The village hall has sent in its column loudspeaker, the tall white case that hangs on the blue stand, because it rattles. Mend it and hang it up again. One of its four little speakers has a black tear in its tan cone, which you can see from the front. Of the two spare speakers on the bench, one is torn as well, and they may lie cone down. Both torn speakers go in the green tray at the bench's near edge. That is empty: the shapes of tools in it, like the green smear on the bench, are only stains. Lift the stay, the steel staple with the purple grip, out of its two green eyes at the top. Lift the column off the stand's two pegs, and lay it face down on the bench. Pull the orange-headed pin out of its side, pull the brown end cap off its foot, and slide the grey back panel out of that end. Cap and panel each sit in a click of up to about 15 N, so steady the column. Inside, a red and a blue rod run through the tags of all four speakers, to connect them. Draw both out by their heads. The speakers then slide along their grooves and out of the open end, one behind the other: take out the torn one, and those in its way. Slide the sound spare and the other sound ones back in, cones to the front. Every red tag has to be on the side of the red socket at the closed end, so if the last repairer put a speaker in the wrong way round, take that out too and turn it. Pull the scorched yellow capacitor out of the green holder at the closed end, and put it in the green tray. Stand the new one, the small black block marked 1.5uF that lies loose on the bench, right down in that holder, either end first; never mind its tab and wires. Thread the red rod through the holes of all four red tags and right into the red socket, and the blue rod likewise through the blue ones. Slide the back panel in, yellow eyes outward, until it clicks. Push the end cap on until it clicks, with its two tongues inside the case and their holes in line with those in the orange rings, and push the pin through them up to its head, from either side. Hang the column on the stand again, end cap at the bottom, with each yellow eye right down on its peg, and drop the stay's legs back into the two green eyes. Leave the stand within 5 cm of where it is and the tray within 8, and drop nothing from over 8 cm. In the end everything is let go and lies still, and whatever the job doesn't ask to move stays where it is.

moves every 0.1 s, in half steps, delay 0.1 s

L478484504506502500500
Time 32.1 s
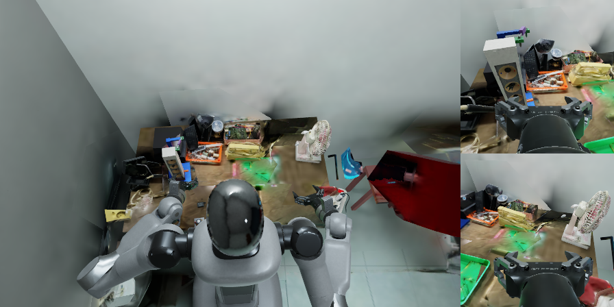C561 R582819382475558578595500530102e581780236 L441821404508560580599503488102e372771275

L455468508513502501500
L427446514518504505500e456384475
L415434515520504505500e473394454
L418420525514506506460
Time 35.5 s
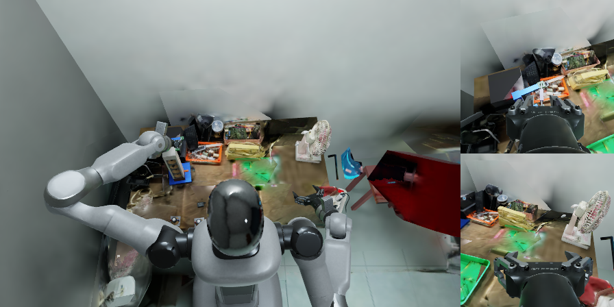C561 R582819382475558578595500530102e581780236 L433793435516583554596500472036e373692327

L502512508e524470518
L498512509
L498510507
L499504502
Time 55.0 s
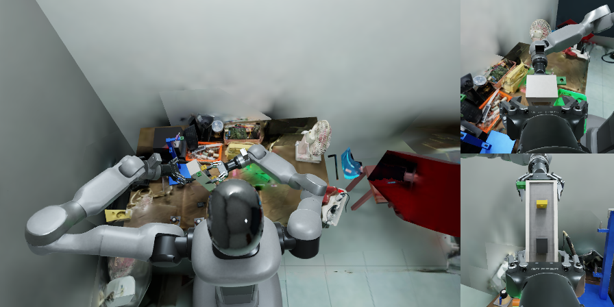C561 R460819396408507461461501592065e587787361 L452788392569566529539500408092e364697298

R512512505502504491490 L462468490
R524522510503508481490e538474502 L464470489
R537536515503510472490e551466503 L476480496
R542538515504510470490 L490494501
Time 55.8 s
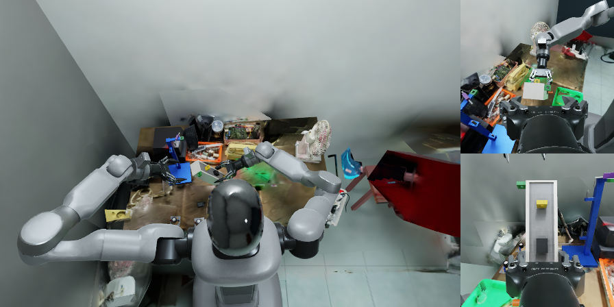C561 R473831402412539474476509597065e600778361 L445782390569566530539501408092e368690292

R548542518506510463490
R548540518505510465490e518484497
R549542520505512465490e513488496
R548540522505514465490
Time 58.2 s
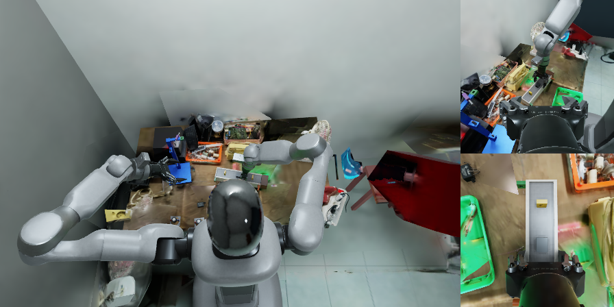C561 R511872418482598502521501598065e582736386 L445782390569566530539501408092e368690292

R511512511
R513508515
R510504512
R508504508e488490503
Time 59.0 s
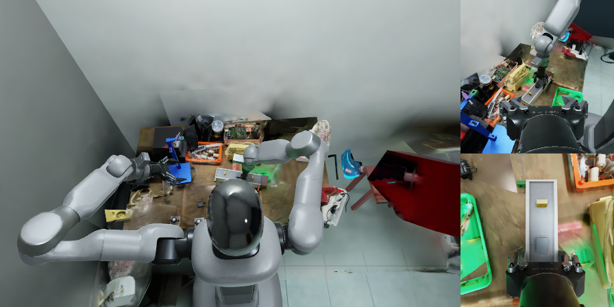C561 R511874419483599503520500598065e577733387 L445782390569566530539501408092e368690292

R505502503
R504502501
R502500501
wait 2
R502500501500500500526 L513522511499506504500
R502500499500500500526 L526546520500510508500
R500482500500500500523 L532556526499512511500
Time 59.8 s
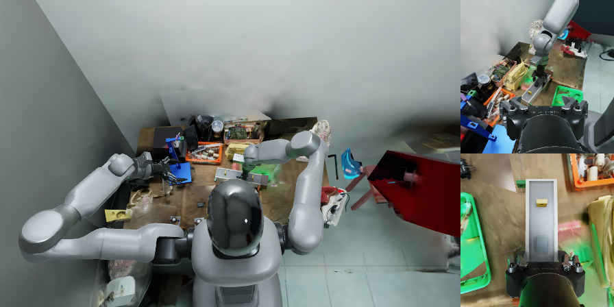C561 R512874420484599504520500598083e577731387 L448787392568568527536502407092e366693297

R497464497498500501508e494460502 L533558528499512513500
R496454499e494450502 L531556531499512513500
R499448496500502500500 L532558526499512513500
R499444490501508502500 L533558528499514513500
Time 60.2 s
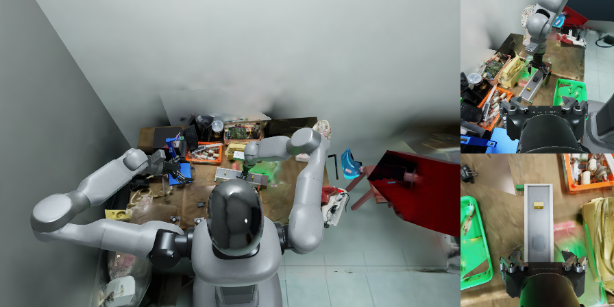C561 R512868420484599504521500598090e577726387 L454797397564574521528503404092e365698311

R501440489499512502500 L532562526497514513500
R497458490499508502500e496454495 L520540521498508509500
R500476492501512502500e491460496 L520540519500508508500
R511486487500520500500 L528550526501510510500
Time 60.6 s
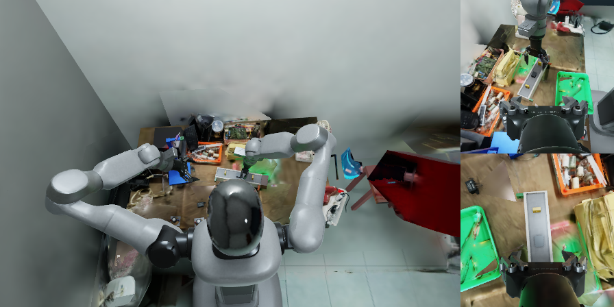C561 R513858420484598506530499595090e580718386 L460808402559579515519504402092e374694331

R512486482498524501500 L533560528499512513500
R505488486498514501500e493474498 L520538521500508508500
R501488487499514502500e483468498 L520538521500508508500
R509490487500520500500 L528550526499510513500
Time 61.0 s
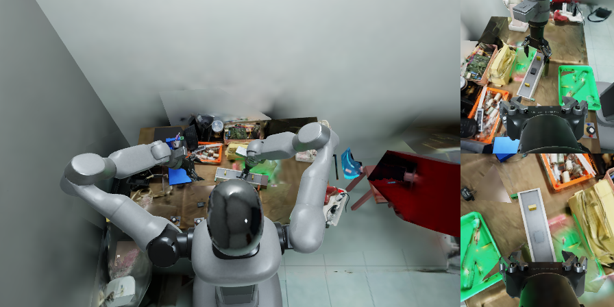C561 R515855418484598508544500590090e581714385 L465818406554583511512505401092e383694346

R512490484498524501500 L535560528499514513500
R504492484498514501500e493480498 L520540521500508508500
R501492489499514502460e487476497 L519540524500508508500
R509494487500520500460 L526550528499510513500
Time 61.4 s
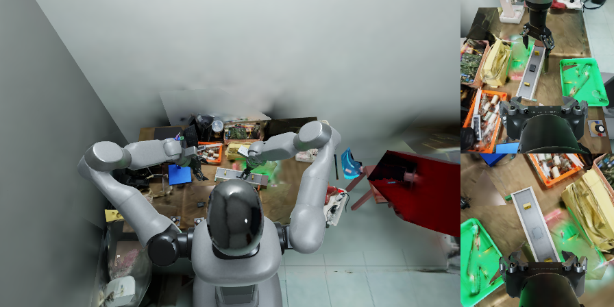C561 R517854416485598510556500583081e581710384 L470828410549587506504505400092e393696358

R512494484500524500460 L533560530500512515500
R505494486498514501471 L518540522500508508500
R501494487499514502483e497486497 L519540524500508508500
R503494489499522502492e497486497 L524550529499510513500
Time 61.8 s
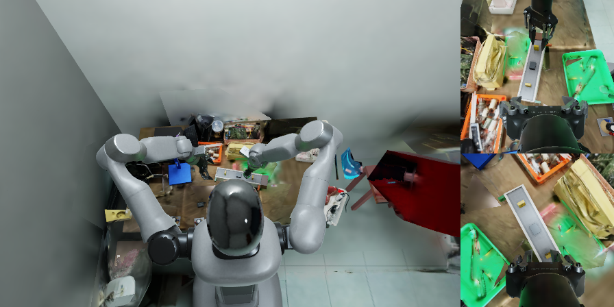C561 R519853415487598512567500574034e581708383 L475838414542591502496504400092e404700368

R510496485498524501500 L535560530499512513500
R505498488500514500500 L519538524500508508500
R505498488501516502500 L517540522500508508500
R505498486499524502500 L524550529501510512500
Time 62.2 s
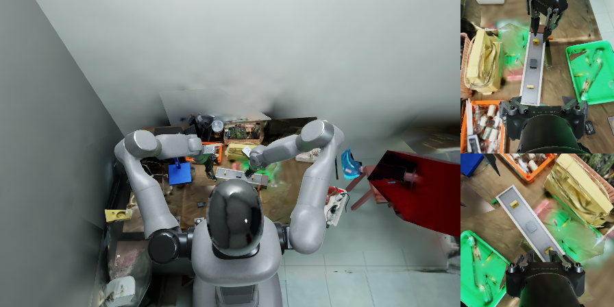C561 R522853413490598514577499564033e582707382 L480847419535594499489503401092e416707376

R506498484499526502500 L532558526499512513500
R508500483499530502500 L529552531499512513500e549560528
R513504478499536502500 L526552534501510512500e544564523
R513508478499538502500 L519532524502504506500
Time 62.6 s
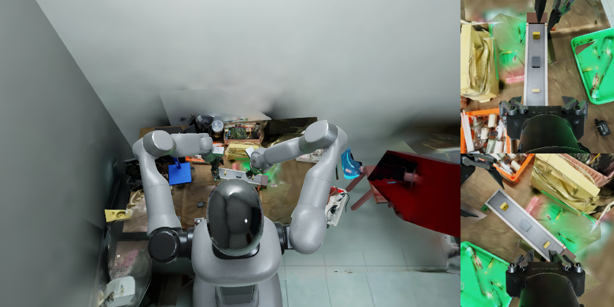C561 R526852411493598516590499544033e586708382 L486858423526596495480501402092e425715381

R511510474499538502500 L507510511
R512512476499538502500e540540493 L498500507
R514516475499536502500e549552491 Le483512498
R512520476497538503500 Le479514498
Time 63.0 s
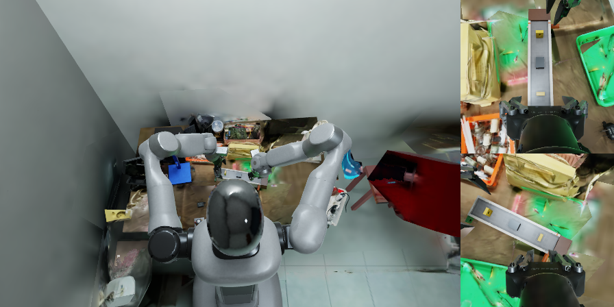C561 R530855408498598518598499518033e591713380 L487860424525597496479501402092e428719382

R510520476497536503500
R502512485499522502500e538550487
R502512485499518502500e545560483
R500514485499520504500
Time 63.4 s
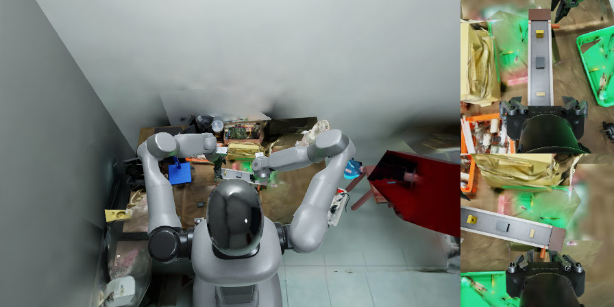C561 R533858406501598518600499498033e598722379 L487860424526597495479501402092e426721382

R500514485499518502500
R501510487499514502500e527544486 Le482512497
R500506492499510502500e532548481 Le482514497
R499508490499512502500
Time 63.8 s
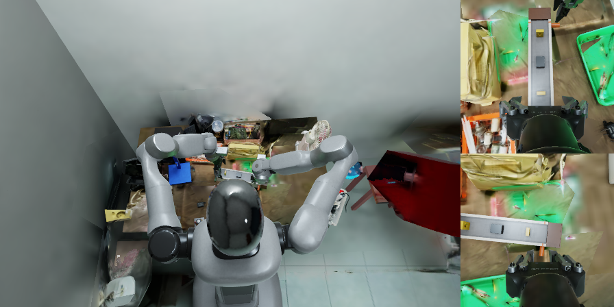C561 R535860404503599517599499488033e602729376 L487860424525597496479501402092e425721382

R498508492501512502500
R500510492501514502500e520540484
R500506492499510502500e524544481
R493504491
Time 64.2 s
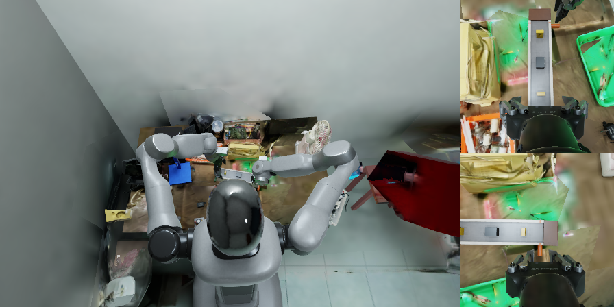C561 R535861403504598517598500480033e605735374 L487860424525597496479501402092e424722382

R493500498
R496500499
hold
R496500499
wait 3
R498518501 L501516502
R498538501 L501534504498500499500
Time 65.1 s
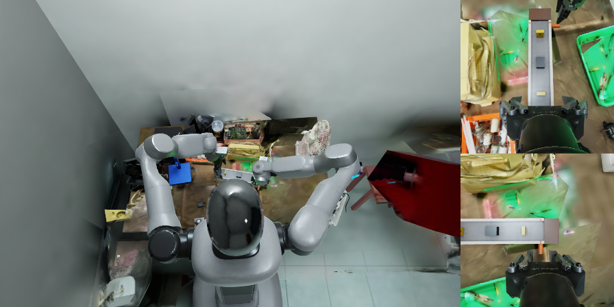C561 R534862403503599517598501479033e607738373 L487861425525597496480501402092e424723382

R502530499e500536494 L502528501
R504526499e506540490 L499524504
R500524500 L501526504
R502526499 L500530500
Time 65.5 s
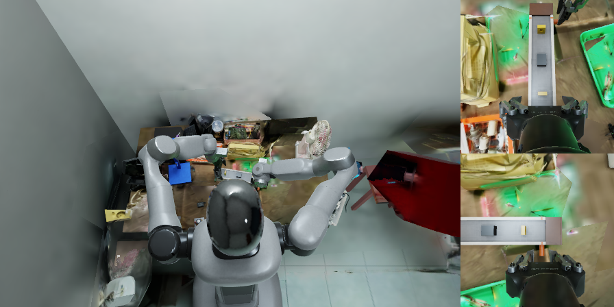C561 R535868403503599517598501479033e607744372 L487867425526596494480500402092e425728382

R500518500 L500520500
R500510500e502522493 L499514504
R499504498e506522490 L501514502
L500516500
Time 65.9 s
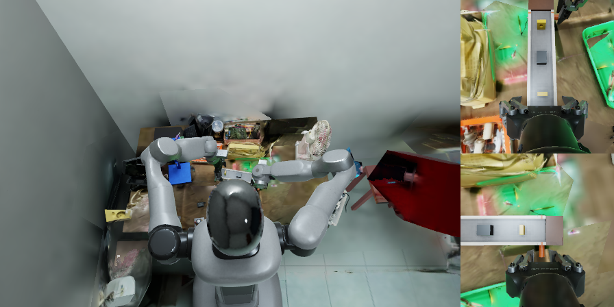C561 R534870403503599517598501479033e607747372 L487870425526596494480500402092e427731383

L500514500
L501514502
L501512502
L501510502
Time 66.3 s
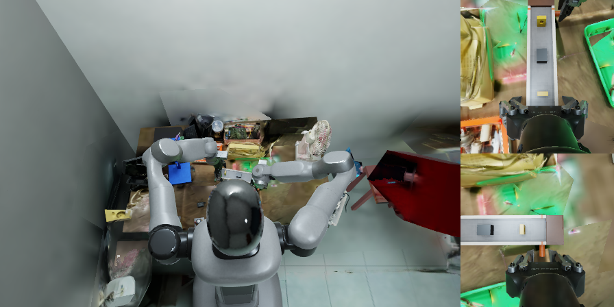C561 R534870403503599517598501479033e607748371 L487872425526596494480500402092e427733383

R502502501499500498468e504512493 L500506500
R502500501499500498468e504512493
R498500501500500500478
R500500500500500500490
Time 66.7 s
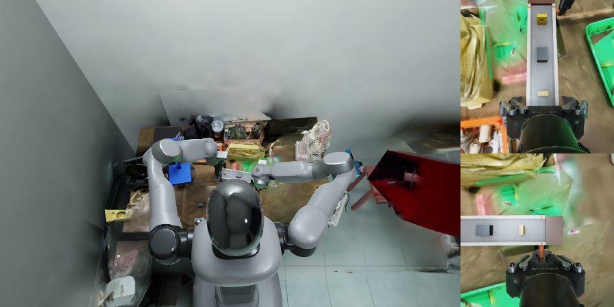C561 R535870403503599517598500479011e608749370 L487873425526596495480500402092e428733383

R500500500500500500490
R500500500500500500490
L502500499500500500460
L502500499500500500460
L500500500500500500460
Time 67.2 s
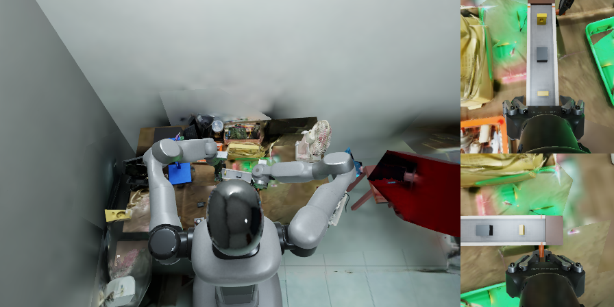C561 R535870403503599517598500479011e608749370 L487873425526596495479500402064e428733383

L500500500500500500460
L500500500500500500460
L500500500500500500460
hold
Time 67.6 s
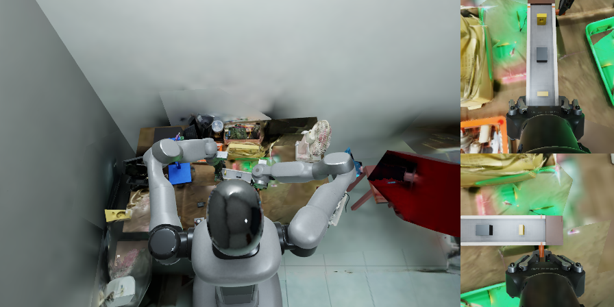C561 R535870403503599517598500479011e608750370 L487873425526596495479500402065e428733383

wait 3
R494500479
R490500457
R486500433
R484500428
R488502449e509520487
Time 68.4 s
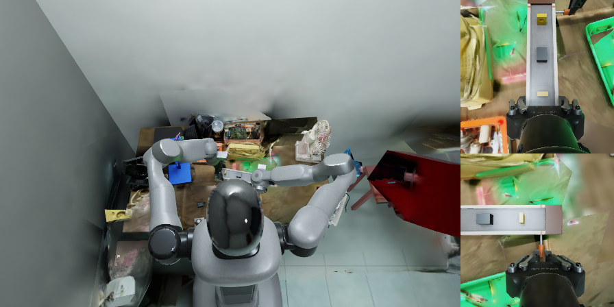C561 R533870393504598517598500479011e608751369 L487873425526596495479500402065e428733383

R490502457e508522485
R490500457
R490502455
R495510468
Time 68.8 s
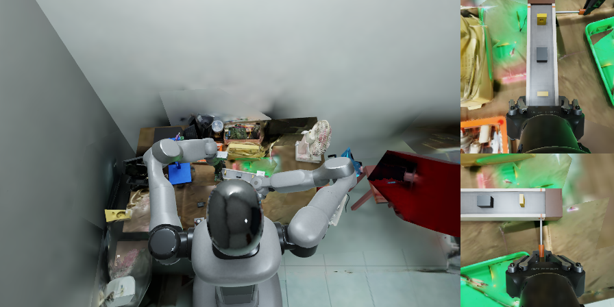C561 R531870386503598517598500479011e609754367 L487873425526596495479500402065e428733383

R502516477496498501490
R504514484
R506514492
R507516494496502499490
